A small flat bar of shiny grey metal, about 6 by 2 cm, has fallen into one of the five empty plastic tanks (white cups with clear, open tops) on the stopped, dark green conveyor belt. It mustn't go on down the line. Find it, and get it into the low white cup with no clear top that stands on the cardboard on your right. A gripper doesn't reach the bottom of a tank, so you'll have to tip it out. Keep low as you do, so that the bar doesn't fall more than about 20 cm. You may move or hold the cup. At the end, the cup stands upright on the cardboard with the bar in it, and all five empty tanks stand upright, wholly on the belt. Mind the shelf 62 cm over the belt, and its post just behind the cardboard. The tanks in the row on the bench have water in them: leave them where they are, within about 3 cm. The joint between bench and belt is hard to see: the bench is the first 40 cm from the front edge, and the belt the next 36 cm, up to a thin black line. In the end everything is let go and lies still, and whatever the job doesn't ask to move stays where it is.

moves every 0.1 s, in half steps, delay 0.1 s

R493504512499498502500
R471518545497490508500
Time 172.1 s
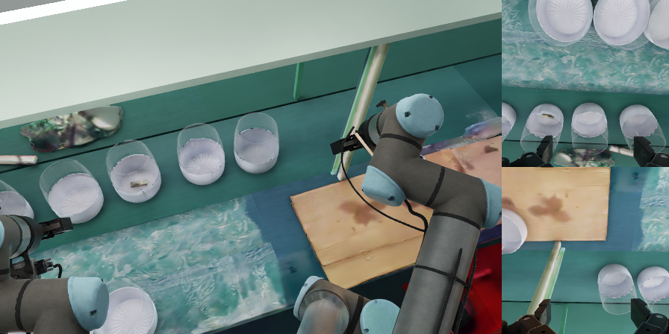C555 R562704406487587547405503468087 L388707347483588544406500465087

R432544588493480514500
R380578633487470523500
R320616663481460529500
R343602635485466524500
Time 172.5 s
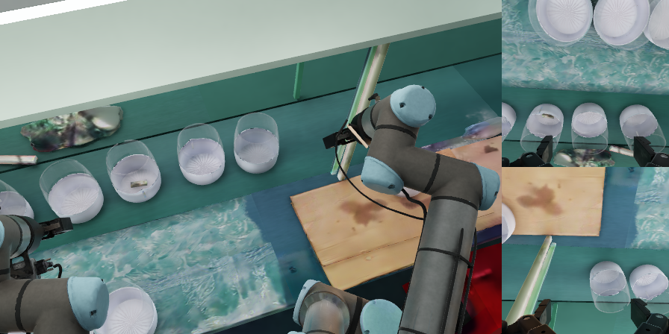C555 R553710417477587543408495460087 L388707347483588544406500465087

R298632631480462525500
R345602589485474518500
R304632583481470519500
R280652568478468520500
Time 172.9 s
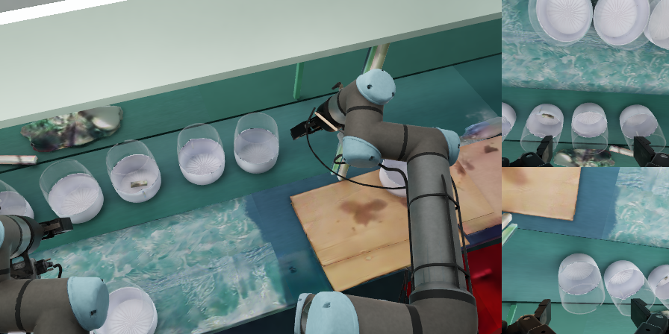C555 R535722431464587533415484449087 L388707347483588544406500465087

R317626549482474515500
R316628532482474515500
R352604517486480510500
R395576509489486507500
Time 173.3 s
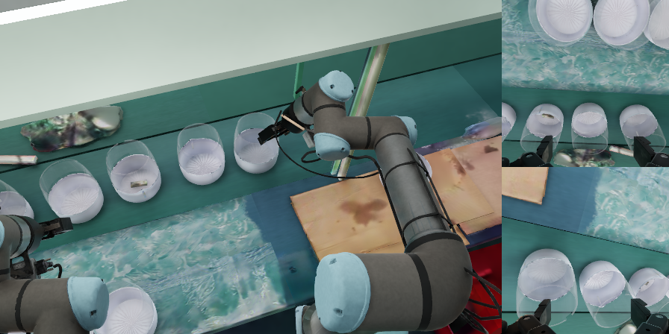C555 R512738437455587521423474442087 L388707347483588544406500465087

R433548503494490504500
R463526502497496503500
R480512501
R491506501
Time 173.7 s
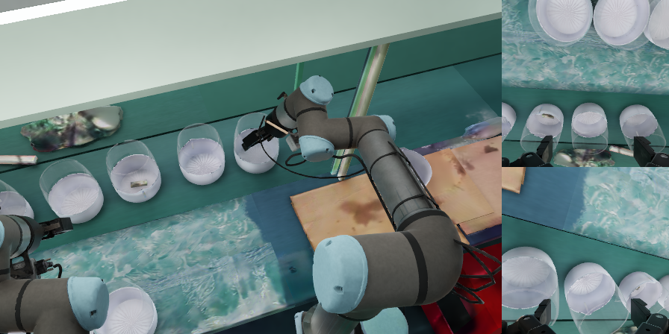C555 R502745438452586516426471439087 L388707347483588544406500465087

R496504501
hold
hold
hold
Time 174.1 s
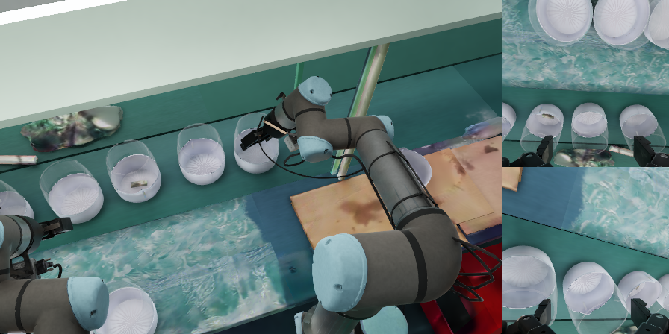C555 R501746438452586516427470439087 L388707347483588544406500465087

hold
R497500503499500497500
R484502515496502494500
R462504535492504487500
R433508557490508480500
R400516577489512471500
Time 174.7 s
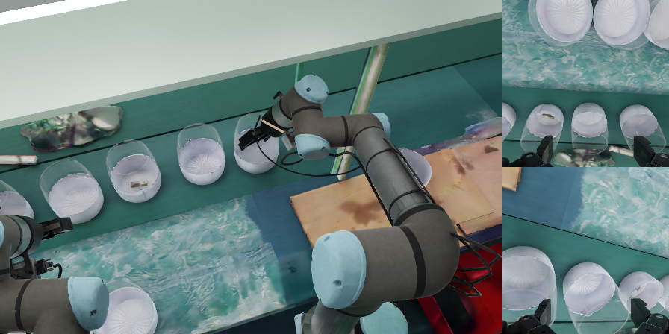C555 R499747440454587515425471440087 L388707347483588544406500465087

R366524590489518464500
R331534597491522459500
R297544593497524456500
R268556582504526455500
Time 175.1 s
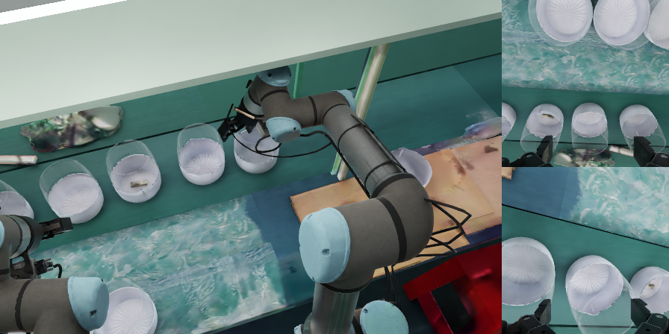C555 R485749450467594513418479446087 L388707347483588544406500465087

R313546558504520465500
R298552542510522465500
R289556524516522467500
R272564507520524469500
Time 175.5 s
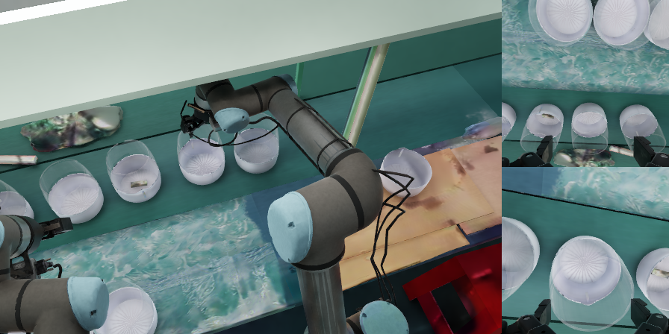C555 R460756458484597517411494454087 L388707347483588544406500465087

R267566491523522472500
R281564476525520477500
R313556469524518481500
R360542471519512488500
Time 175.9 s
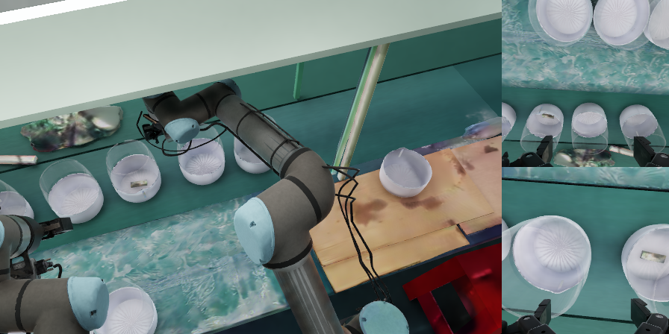C555 R433763458498597526408508463087 L388707347483588544406500465087

R408526478513508492500
R448514485508504495500
R473506492
R488502498
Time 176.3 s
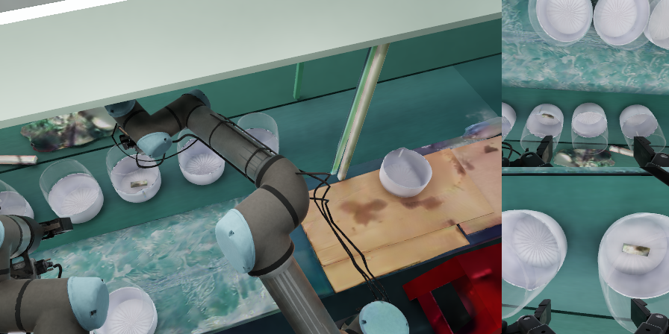C555 R420767455503595532407514467087 L388707347483588544406500465087

R496500501
hold
hold
hold
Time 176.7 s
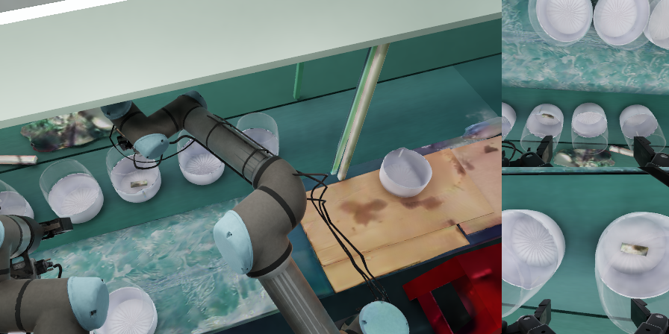C555 R419768455504595532407515468087 L388707347483588544406500465087

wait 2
R501528492
R504578478
R507604469
R506590470
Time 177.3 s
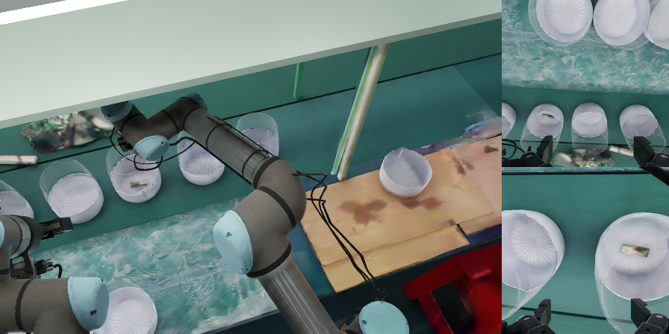C555 R419773454504595532407515468087 L388707347483588544406500465087

R506562479
R503532486
R503514492
R501504496
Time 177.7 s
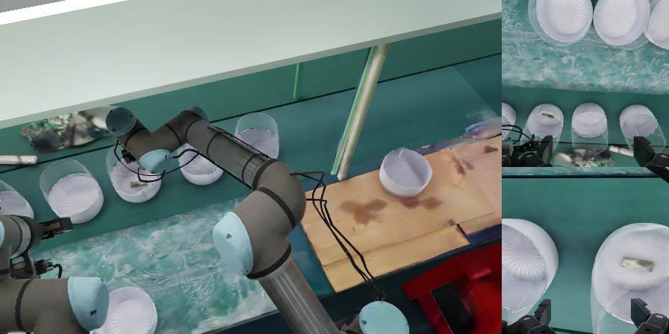C555 R420780451504595532407515468087 L388707347483588544406500465087

hold
hold
R500496500
hold
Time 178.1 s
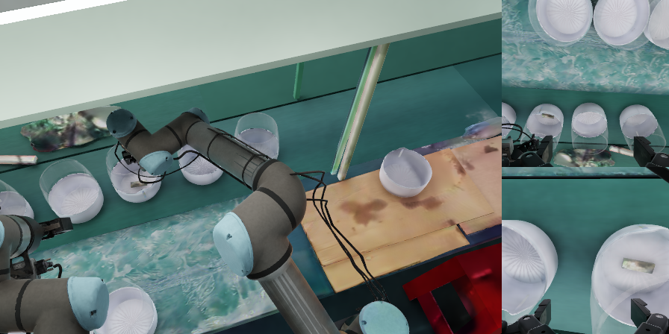C555 R420781451504594532407515468087 L388707347483588544406500465087

hold
hold
R500500500500500500460
R500500500500500500460
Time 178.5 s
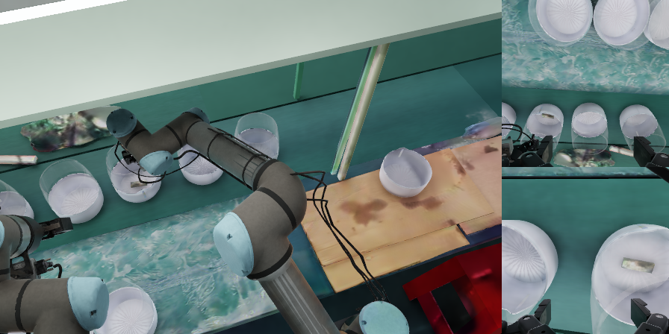C555 R420781451504594533407515468087 L388707347483588544406500465087

R500500500500500500460
hold
R500500500500500500460
R500500500500500500460
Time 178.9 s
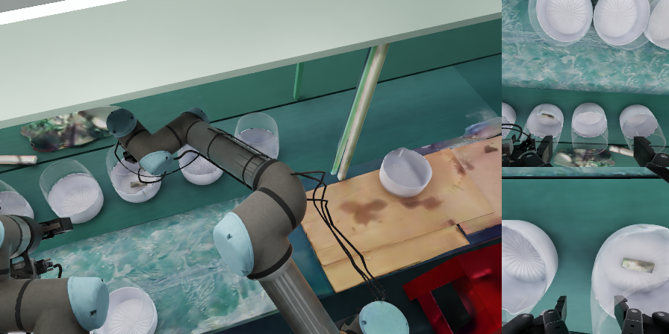C555 R420781451504594533407515468052 L388707347483588544406500465087

R500500500500500500460
R500500500500500500460
R500500500500500500468
R500500500500500500483
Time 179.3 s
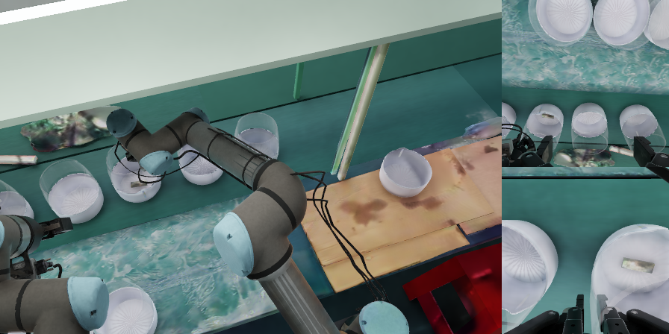C555 R420781451504594533407515468012 L388707347483588544406500465087

R500500500500500500493
R500500500500500500493
R500500500500500500493
hold
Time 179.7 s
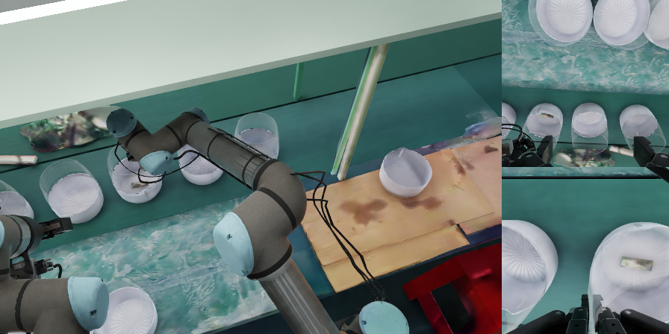C555 R420781451504594533407515468007 L388707347483588544406500465087

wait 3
R500452500
R500406500
R497406501
R497422501
R500452500
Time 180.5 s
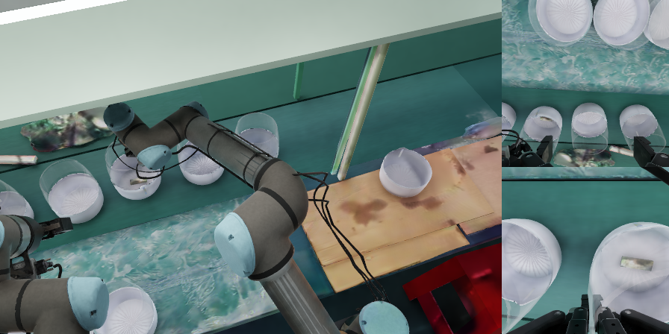C555 R420772451504595532407515468007 L388707347483588544406500465087

R500474500
R500486500
R500494500
hold
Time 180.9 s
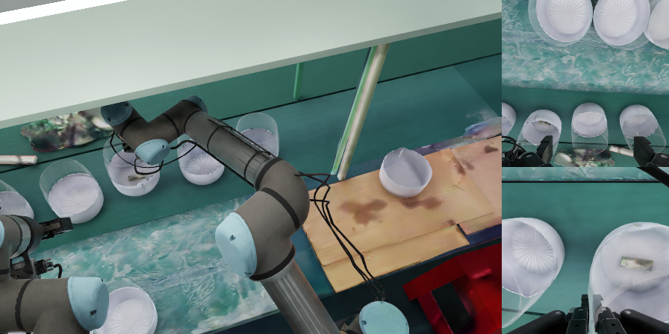C555 R420769451504594532407515468007 L388707347483588544406500465087

hold
R500504500
R500504500
R500504500
R500504500
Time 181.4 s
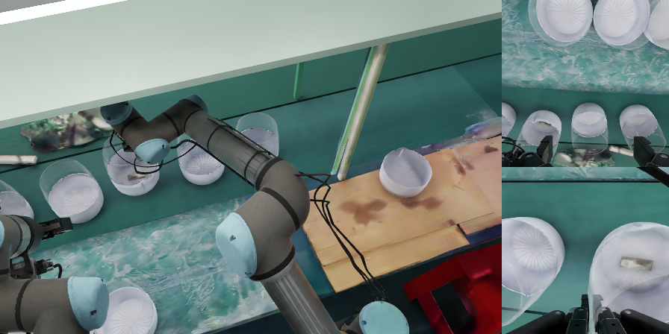C555 R420768451504594533407515468007 L388707347483588544406500465087

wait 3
R512502496496502501493
R547498481485506499493
R601490456469514497493
R667476420452524498493
R728464369433536497493
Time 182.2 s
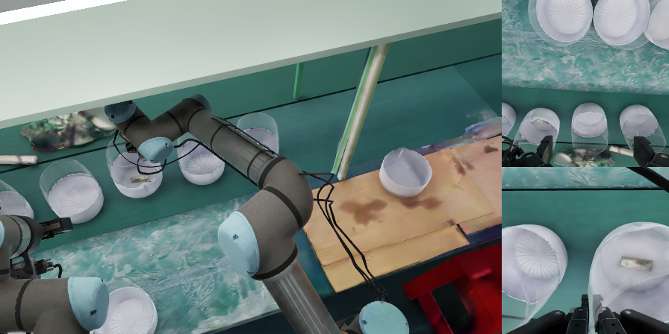C555 R425769449505596527406514469007 L388707347483588544406500465087

R694468385443530499493
R725456336430540500493
R666464370447532500493
R698450316433544503493
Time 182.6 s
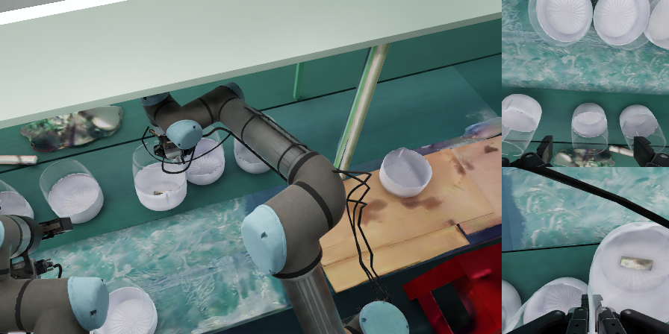C555 R449765434508600501403508479007 L388707347483588544406500465087

R650460354448534503493
R681444291432548505493
R636454334447538504493
R657438272430552505493
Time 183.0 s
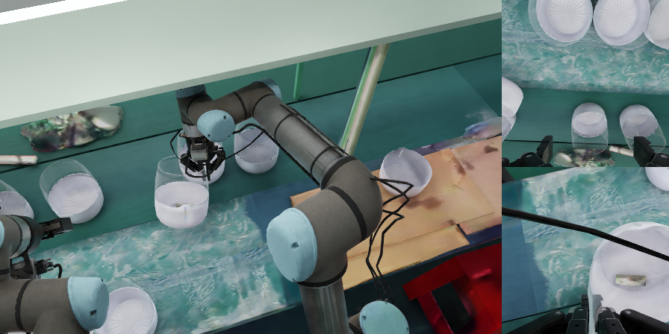C555 R470760415505597475400504494007 L388707347483588544406500465087

R616450321447542504493
R626434267432556505493
R590448320447544504493
R593436276436556507493
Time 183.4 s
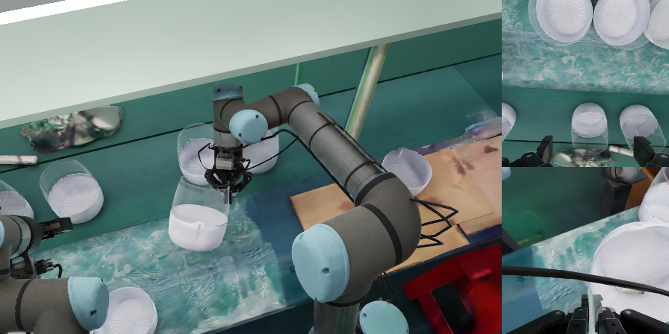C555 R488752387495586449401503515007 L388707347483588544406500465087

R582428253429566508493
R562442297440554506493
R547440292438560507493
R529446308440558506493
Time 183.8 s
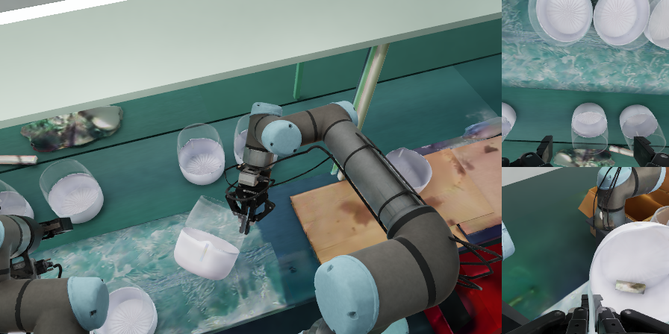C555 R498745361478570432407507536007 L388707347483588544406500465087

R517452330445556506493
R508462367456546505493
R502474411469532504493
R499484449482520502493
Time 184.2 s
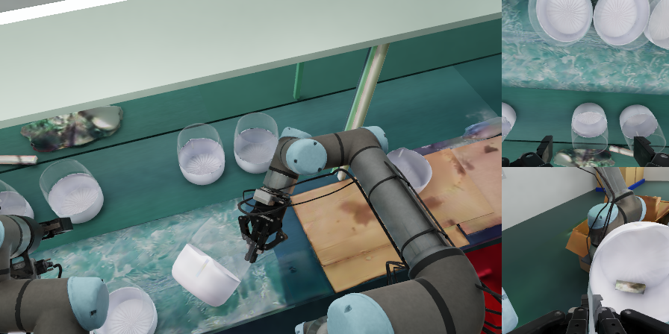C555 R500740343463555425416514552007 L388707347483588544406500465087

R499492474491510501493
R500496487496506501493
R500498494
hold
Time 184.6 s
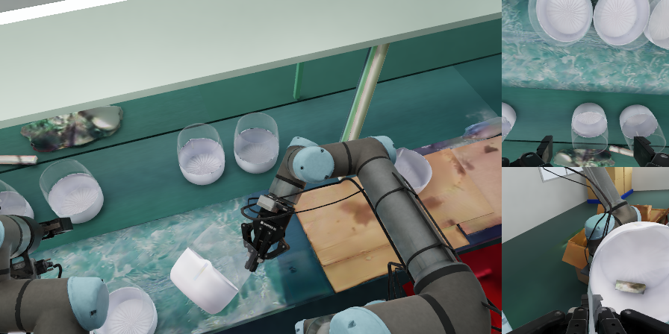C555 R500739339458551425419516556007 L388707347483588544406500465087

hold
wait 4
R501498509
R509492529498504499493
R523484561496512499493
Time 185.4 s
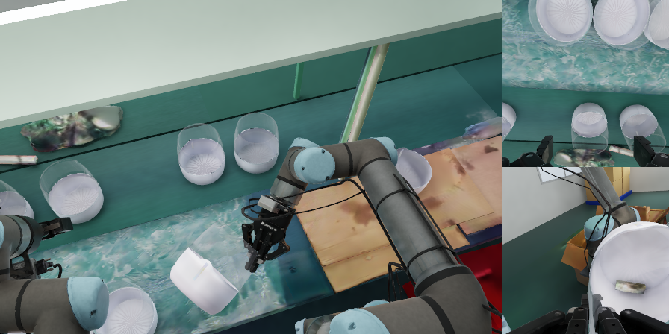C555 R500738338457550425419516557007 L388707347483588544406500465087

R541474600494522500493
R565464638492532499493
R594454670491540501493
R627446697489548502493
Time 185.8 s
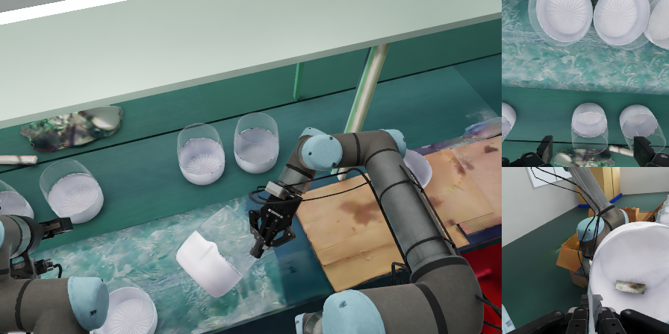C555 R505735351450548428425518564007 L388707347483588544406500465087

R664438712486554503493
R638450665489544502493
R670448665488548504493
R702444658487552506493
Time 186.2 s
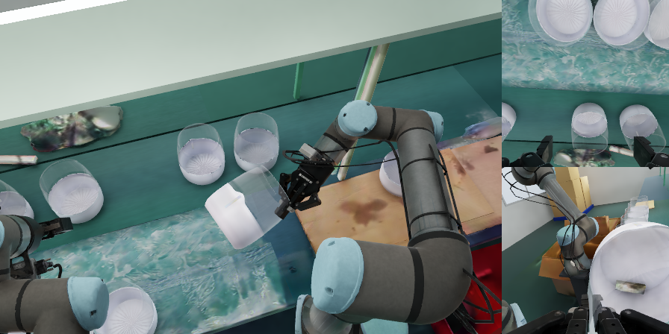C555 R522729374436544437440521577007 L388707347483588544406500465087

R669456622492542505493
R709450622491550507493
R743446611490554509493
R702456583493544508493
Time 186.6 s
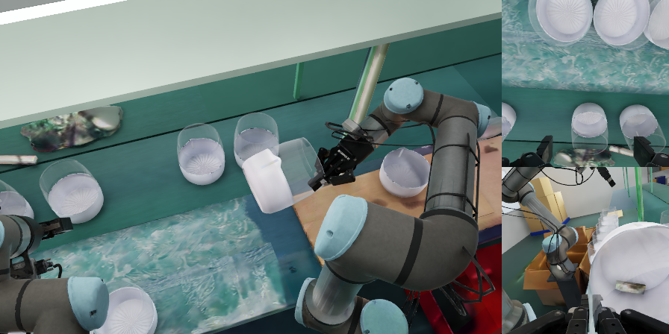C555 R545723391423540450456524587007 L388707347483588544406500465087

R737452573491550512493
R762450552491554514493
R713460534494544511493
R737458515493548512493
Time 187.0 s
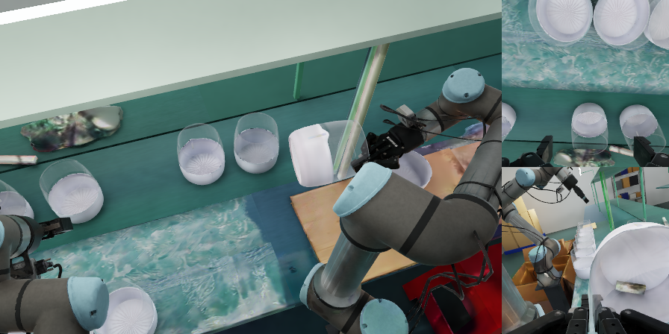C555 R569717399414535464471525593007 L388707347483588544406500465087

R749456492495550513493
R698466486496538511493
R711464468498542512493
R707466451497542514493
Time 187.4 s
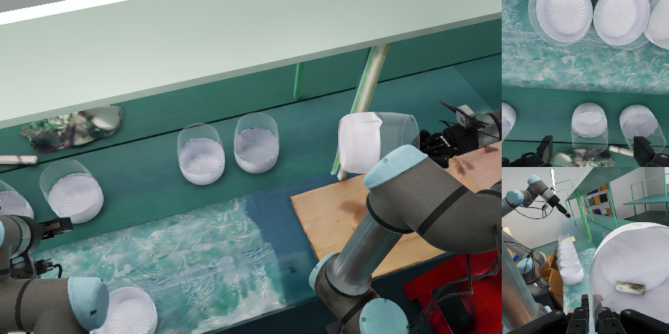C555 R600712399406530482490526596007 L388707347483588544406500465087

R708466437499542515493
R693470429500540513493
R663474431500534511493
R620482443501526509493
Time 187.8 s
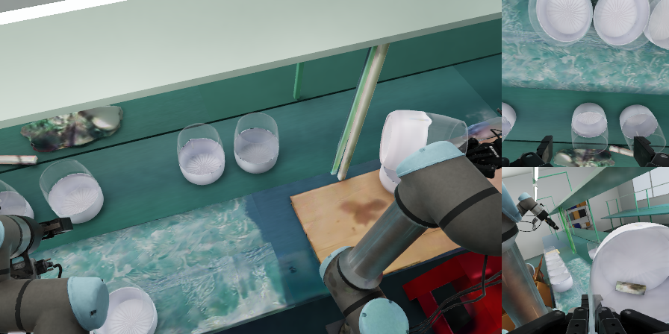C555 R621709394403525497504527596007 L388707347483588544406500465087

R578488460501516504493
R545492476501510503493
R524496487
R511498493
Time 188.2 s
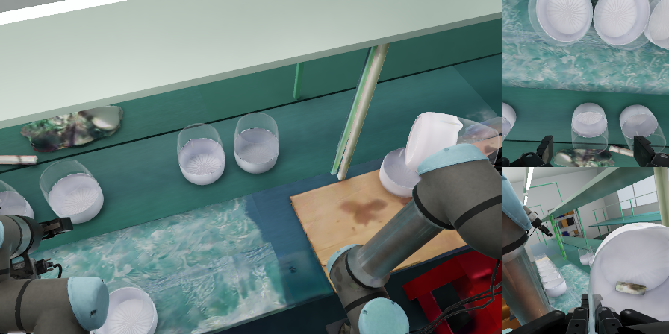C555 R632707388403522506512527596007 L388707347483588544406500465087

R506500496
hold
hold
hold
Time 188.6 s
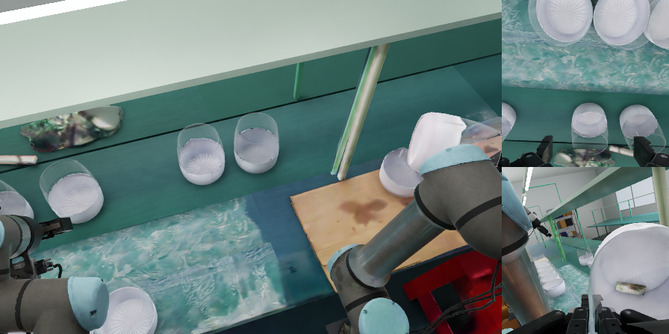C555 R633707388403522506512527596007 L388707347483588544406500465087

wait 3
R500512517497502501493
R498548559490510503493
R493600619482520508493
R484656681472530513493
R483638660475528510493
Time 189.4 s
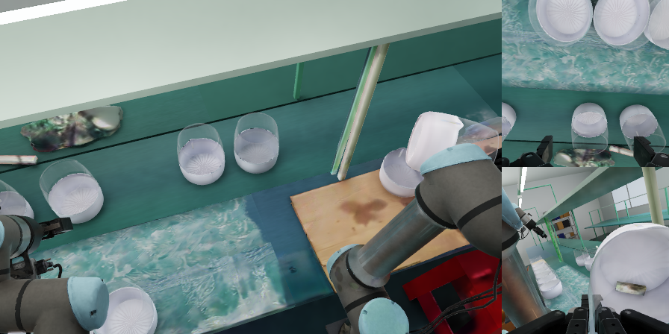C555 R633712393403521509515530594007 L388707347483588544406500465087

R469668693469534514493
R451686708466538518493
R456652669471530515493
R443662675470532519493
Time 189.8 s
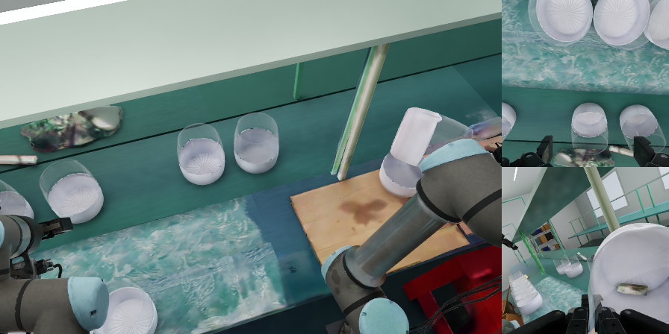C555 R630731416404518520526542587007 L388707347483588544406500465087

R439650659470530519493
R444628631475524516493
R456592593481518512493
R471558558489510507493
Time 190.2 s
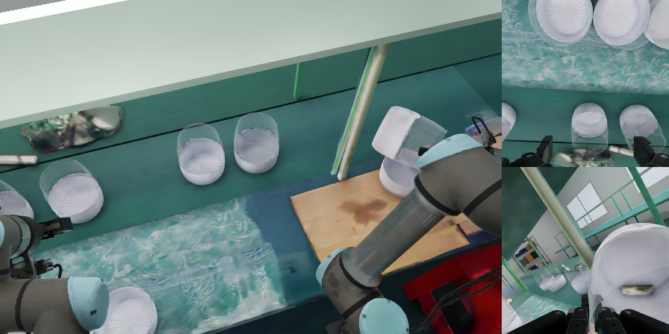C555 R624749435405514530532554578007 L388707347483588544406500465087

R483530530494506504493
R490516516
R495508507
R497504503
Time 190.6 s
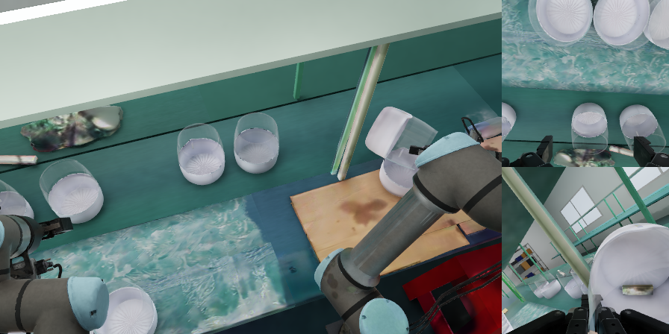C555 R622754440406512532534557575007 L388707347483588544406500465087

hold
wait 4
R501498503506500506493
R502498505512500515493
R504496508516500521493
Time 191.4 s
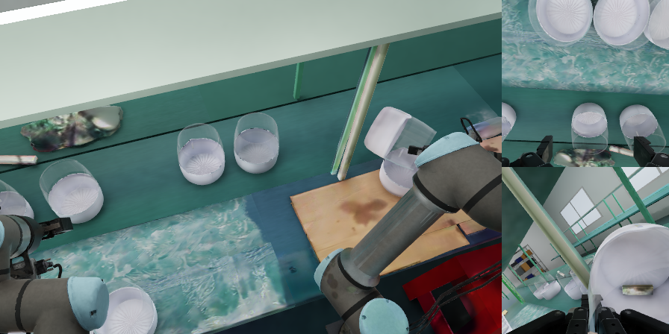C555 R621754440406511533533557575007 L388707347483588544406500465087

R505496510518500521493
R507496511517500523493
R505496510516500521493
R505498510514500520493
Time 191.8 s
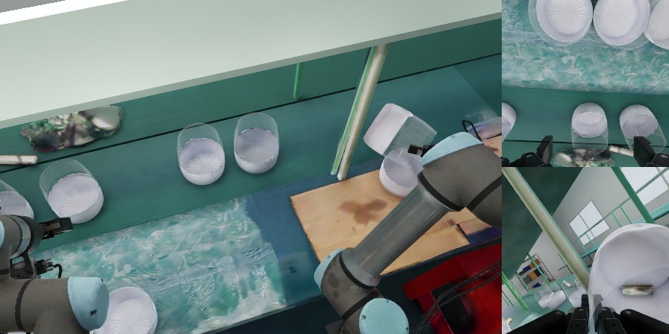C555 R621754441406499533527555579007 L388707347483588544406500465087

R505498510515500518493
R505498510515500518493
R503498510513500517493
R504498508513500517493
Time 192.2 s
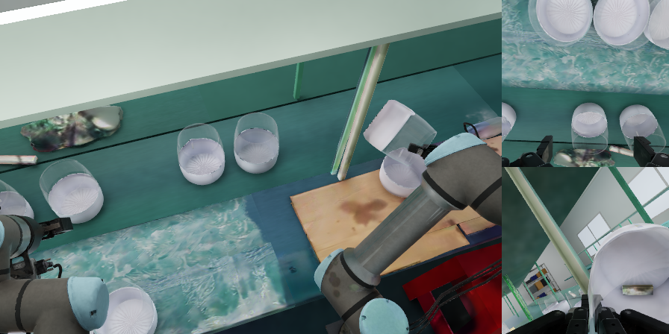C555 R622754443406490533523552582007 L388707347483588544406500465087

R504498508513500517493
R504498508513500517493
R504498508513500517493
R504496508513500517493
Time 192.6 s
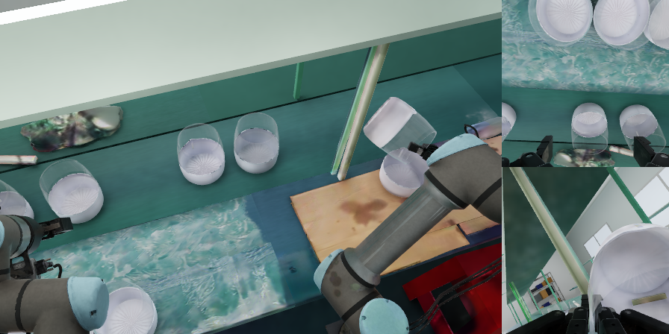C555 R622754443407483532520550584007 L388707347483588544406500465087

R504496508513500517493
R502496505518500521493
R503496503522500527493
R502496501521500529493
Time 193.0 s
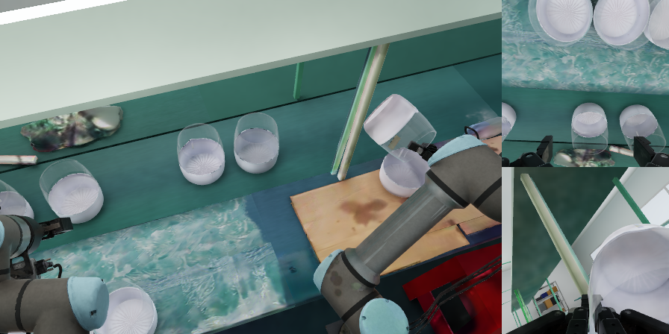C555 R622753444409474531517546587007 L388707347483588544406500465087

R502496501521500529493
R502498501517500523493
R502498501516500521493
R503498499513500517493
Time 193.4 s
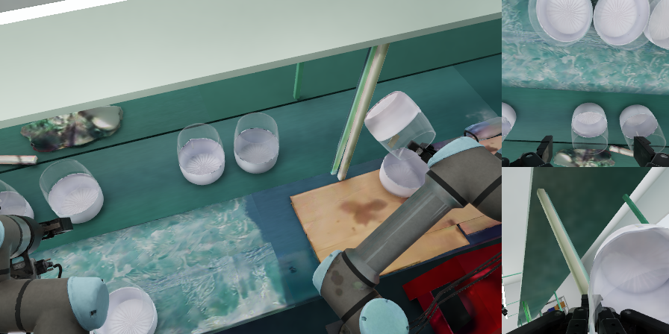C555 R623753444412461528512540591007 L388707347483588544406500465087

R503498499512500515493
R503498499510500512493
R503498499509500510493
R502498501506500506493
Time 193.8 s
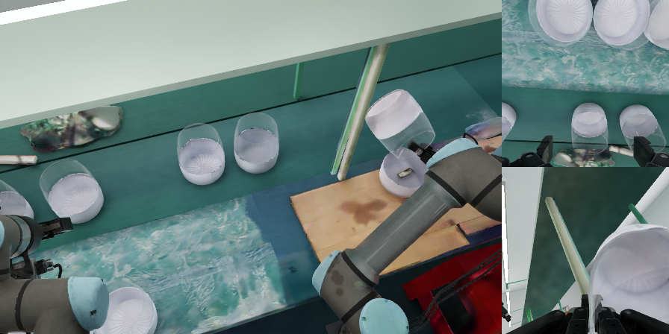C555 R623753444415454526509536593007 L388707347483588544406500465087

R500498500504500506493
hold
hold
hold
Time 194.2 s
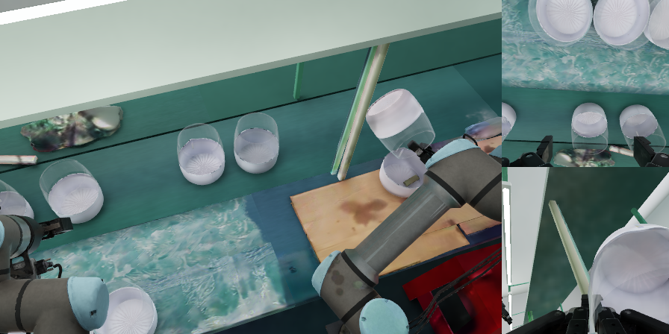C555 R623753444416451525508535593007 L388707347483588544406500465087

hold
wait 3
R511480481508500496493
R531430431526500492493
R556366361550502486493
